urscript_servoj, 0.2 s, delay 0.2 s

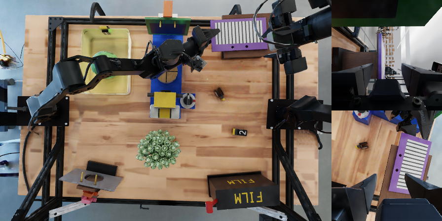R joints -55 77 78 -78 -12 -72, 193 -283 221, 6 30 -95, 95 29 15, 48. L joints 21 141 91 51 -10 91, 263 -155 134, 50 -86 -1, 0 -1 100, 48. Camera -14 -5 737, 3 2 -100, 2 -100 -2
servoj([-0.9594, 1.3388, 1.3641, -1.3581, -0.2127, -1.2511]) # right
rq_move(103) # right
servoj([0.3597, 2.4685, 1.5862, 0.8914, -0.1678, 1.5811]) # left
rq_move(102) # left

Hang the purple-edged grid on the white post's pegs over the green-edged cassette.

rq_move(101) # right
servoj([0.3601, 2.4909, 1.6206, 0.8819, -0.1660, 1.5747]) # left
rq_move(148) # left
